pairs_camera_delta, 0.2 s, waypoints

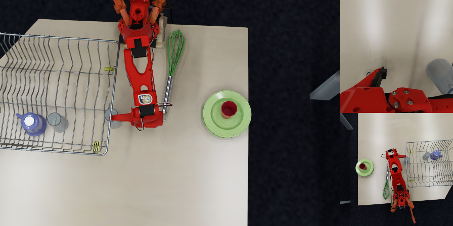R -69 27 1252, 0 22 98, -100 -4 1, 100. Camera 1262, 1 -22 -98

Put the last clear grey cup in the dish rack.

position x=-20 y=-2 z=+5 rotation rx=-0.3 ry=+0.9 rz=+3.5 grip=+1
